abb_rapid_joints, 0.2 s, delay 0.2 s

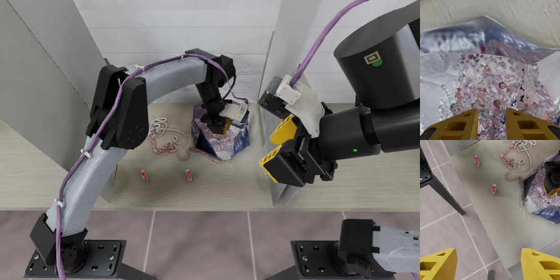R joints 62 53 71 -66 0 0, 110 -105 283, 31 60 -74, 88 -47 0, 48. L joints -38 144 131 -71 21 79, 364 -52 42, -14 -33 -93, -88 47 -3, 18. Camera -81 -9 549, 62 1 -78, 0 -100 -1
T_ROB_R: MoveAbsJ [61.9,52.5,71.5,-66.4,-0.1,0.1], vmax, fine, tool0;
T_ROB_R: g_MoveTo 47.9;
T_ROB_L: MoveAbsJ [-38.2,144.4,131.0,-70.8,20.6,78.9], vmax, fine, tool0;
T_ROB_L: g_MoveTo 18.3;

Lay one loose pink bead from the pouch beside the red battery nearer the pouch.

T_ROB_R: g_MoveTo 49.2;
T_ROB_L: MoveAbsJ [-38.9,145.0,130.2,-70.4,20.0,78.8], vmax, fine, tool0;
T_ROB_L: g_MoveTo 17.5;
